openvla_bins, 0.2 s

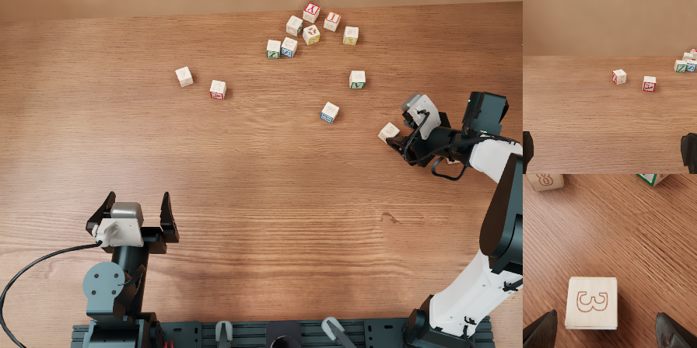R 298 -88 948, -51 -24 82, 70 -67 24, 61. L -211 43 763, 1 -88 47, 100 1 -1, 93. Camera 901, 0 -33 -95

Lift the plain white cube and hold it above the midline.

128 129 132 128 128 128 163 128 128 128 128 128 128 255
